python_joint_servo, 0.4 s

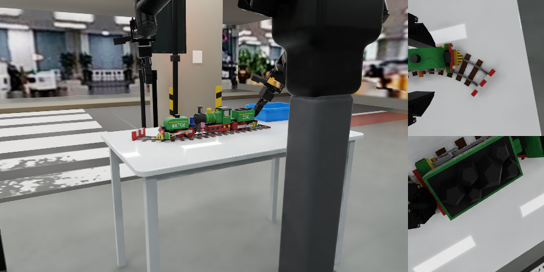R joints 109 -137 -82 -83 -49 34 12, 579 -178 81, 44 30 -85, 84 -46 27, 0. L joints 68 154 5 -42 -112 25 63, 592 410 267, 3 -6 -100, 98 -17 4, 59. Camera -729 828 344, 86 -46 -23, -47 -88 0
right.servo_j([1.896, -2.398, -1.438, -1.442, -0.848, 0.593, 0.202])
right.gripper.move(0.000)
left.servo_j([1.185, 2.695, 0.094, -0.737, -1.959, 0.442, 1.104])
left.gripper.move(0.059)

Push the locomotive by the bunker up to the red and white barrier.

right.servo_j([1.899, -2.415, -1.444, -1.446, -0.856, 0.598, 0.193])
